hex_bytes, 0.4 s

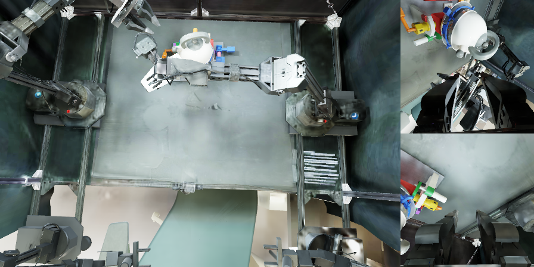R -141 832 355, -32 91 27, -75 -7 -66, 27. L -147 732 480, 75 59 -30, 66 -72 23, 31. Camera 1016, 0 98 18, 100 0 0

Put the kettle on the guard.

8008008008008008009117FB807800800800800807
